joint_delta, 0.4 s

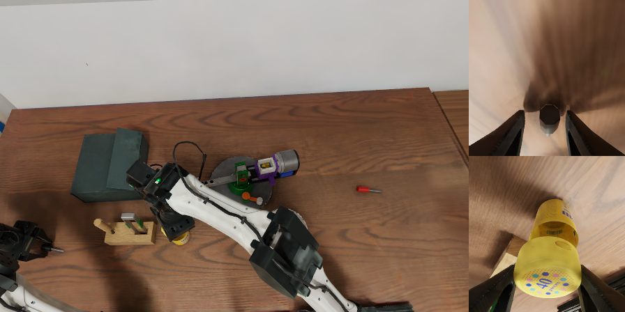R joints 54 131 116 -70 -11 113, 250 150 106, -10 19 -98, -85 -53 -2, 53. L joints 53 130 94 -67 6 -24, 235 530 18, -6 -24 -97, 97 -23 -1, 37. Camera 55 -3 819, 48 -3 -88, -6 -100 -1

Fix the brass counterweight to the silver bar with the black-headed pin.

R501504492499500501490 L492499489510501500499
